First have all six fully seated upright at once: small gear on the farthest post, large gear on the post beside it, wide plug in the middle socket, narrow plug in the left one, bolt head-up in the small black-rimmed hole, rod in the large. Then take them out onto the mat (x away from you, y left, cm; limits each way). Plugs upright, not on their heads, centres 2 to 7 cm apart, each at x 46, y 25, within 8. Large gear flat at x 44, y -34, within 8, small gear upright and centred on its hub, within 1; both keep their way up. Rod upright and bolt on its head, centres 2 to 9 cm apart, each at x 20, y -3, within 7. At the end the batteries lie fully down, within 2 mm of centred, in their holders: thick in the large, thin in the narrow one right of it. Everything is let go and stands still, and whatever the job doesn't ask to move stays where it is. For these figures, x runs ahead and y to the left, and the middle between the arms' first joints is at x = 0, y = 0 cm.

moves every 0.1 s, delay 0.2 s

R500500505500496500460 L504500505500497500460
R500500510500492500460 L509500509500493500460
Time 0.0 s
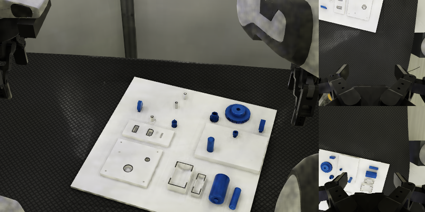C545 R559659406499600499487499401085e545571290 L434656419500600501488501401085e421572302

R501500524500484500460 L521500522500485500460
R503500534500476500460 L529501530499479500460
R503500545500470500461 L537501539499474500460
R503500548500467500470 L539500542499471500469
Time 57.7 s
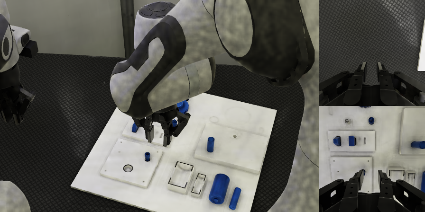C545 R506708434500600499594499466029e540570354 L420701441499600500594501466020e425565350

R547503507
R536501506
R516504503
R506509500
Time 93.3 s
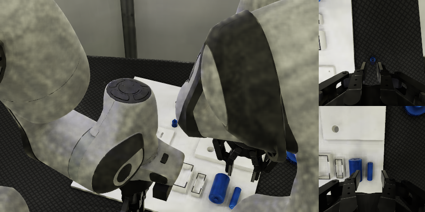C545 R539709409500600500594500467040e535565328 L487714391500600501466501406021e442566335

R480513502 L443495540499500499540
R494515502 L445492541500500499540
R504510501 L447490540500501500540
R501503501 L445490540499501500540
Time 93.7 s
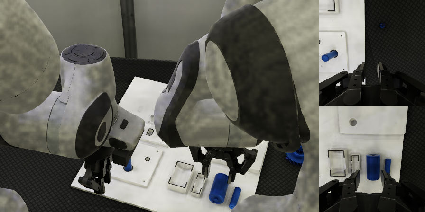C545 R531713409500600500594500467040e536565332 L466709407501600501467501406032e440565329

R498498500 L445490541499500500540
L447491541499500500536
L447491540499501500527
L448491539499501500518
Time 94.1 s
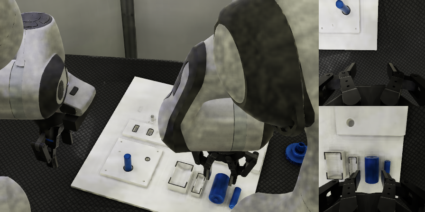C545 R531714410500600500594500467040e537565335 L442705424500600500467500405067e436565337

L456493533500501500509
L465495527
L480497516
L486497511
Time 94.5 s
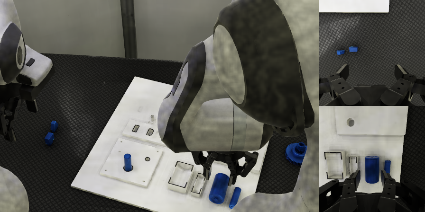C545 R531714410500600500594500467040e537565334 L423702438500600500467500406085e430565347

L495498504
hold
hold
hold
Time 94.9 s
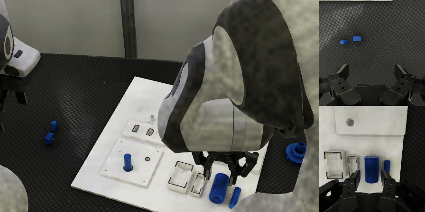C545 R531714409500600500594500467040e537565335 L419702441500600500466500406085e428565350

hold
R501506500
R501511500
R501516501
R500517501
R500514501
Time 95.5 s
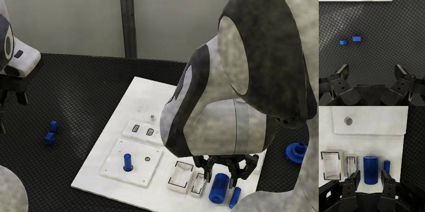C545 R531717409500600500594500467040e541566339 L420702440500600500466500406085e428565350

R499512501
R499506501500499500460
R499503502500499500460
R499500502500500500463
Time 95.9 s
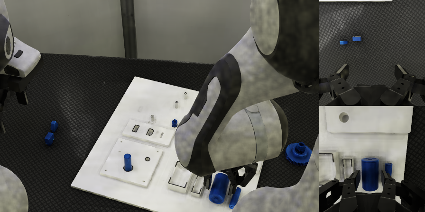C545 R531722409500600500595500468037e548567346 L420702440500600500466500406085e428565350

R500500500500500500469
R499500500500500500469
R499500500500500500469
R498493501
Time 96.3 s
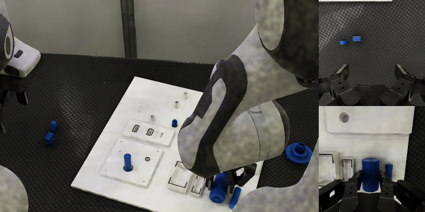C545 R531722409500600500595500468031e548567346 L420702440500600500466500406085e428565350

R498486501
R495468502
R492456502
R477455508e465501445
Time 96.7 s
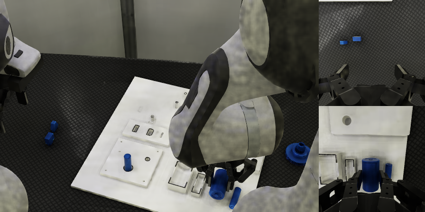C545 R531717410501600500595499468031e540566338 L420702440500600500466500406085e428565350

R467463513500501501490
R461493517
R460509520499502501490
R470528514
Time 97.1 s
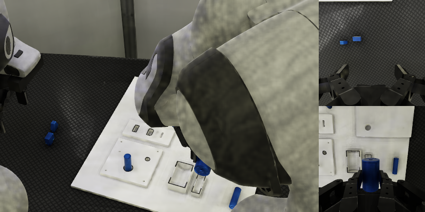C545 R519702414500600500594500467031e532566327 L420702440500600500466500406085e428565350

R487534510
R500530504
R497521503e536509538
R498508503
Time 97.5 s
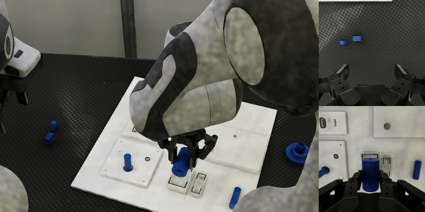C545 R512714418499600499594500466031e542567344 L420702440500600500466500406085e428565350

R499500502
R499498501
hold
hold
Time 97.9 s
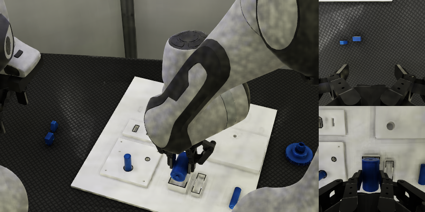C545 R511715419500600500594500466031e549568351 L420702440500600500466500406085e428565350

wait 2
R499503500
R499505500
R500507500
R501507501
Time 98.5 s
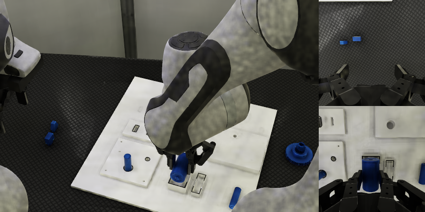C545 R511717418499600499594500466031e550569352 L420702440500600500466500406085e428565350

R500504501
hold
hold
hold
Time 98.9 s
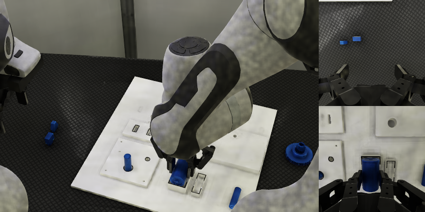C545 R511719418499600499594501466031e551570355 L420702440500600500466500406085e428565350

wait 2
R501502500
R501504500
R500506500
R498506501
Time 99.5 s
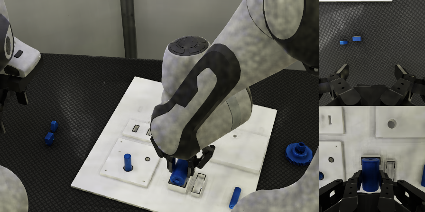C545 R511719418500600500594500466031e552570355 L420702440500600500466500406085e428565350

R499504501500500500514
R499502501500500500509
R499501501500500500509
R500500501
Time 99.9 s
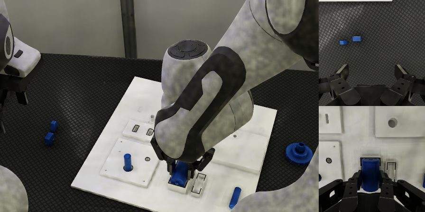C545 R511721418500600500594500466037e552571357 L420702440500600500466500406085e428565350

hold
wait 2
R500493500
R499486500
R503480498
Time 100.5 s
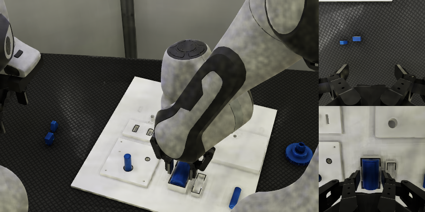C545 R511720419500600499594500466040e551570355 L420702440500600500466500406085e428565350

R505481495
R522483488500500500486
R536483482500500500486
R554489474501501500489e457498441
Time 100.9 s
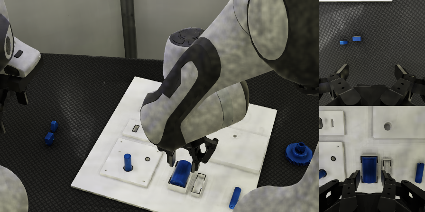C545 R514712417500600499594500466037e542567342 L420702440500600500466500406085e428565350

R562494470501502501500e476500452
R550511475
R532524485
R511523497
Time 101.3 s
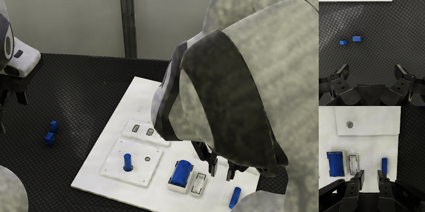C545 R537711406501600499593499464026e532566328 L420702440500600500466500406085e428565350

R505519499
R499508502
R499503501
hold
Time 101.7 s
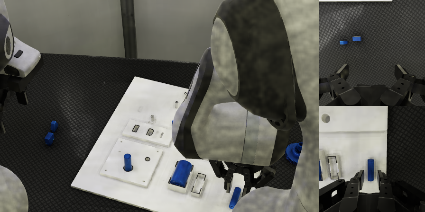C545 R539719405500600499593500464026e538565336 L420702440500600500466500406085e428565350

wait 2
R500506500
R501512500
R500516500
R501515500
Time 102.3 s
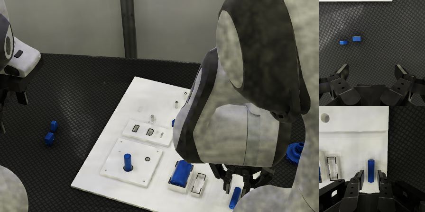C545 R539720405501600499593499464026e542566340 L420702440500600500466500406085e428565350

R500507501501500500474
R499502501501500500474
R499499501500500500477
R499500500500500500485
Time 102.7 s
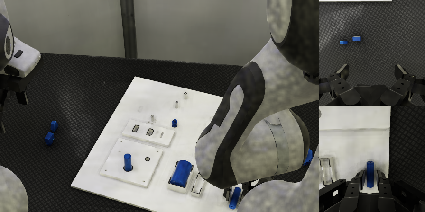C545 R540724405500600500593500464014e551567347 L420702440500600500466500406085e428565350

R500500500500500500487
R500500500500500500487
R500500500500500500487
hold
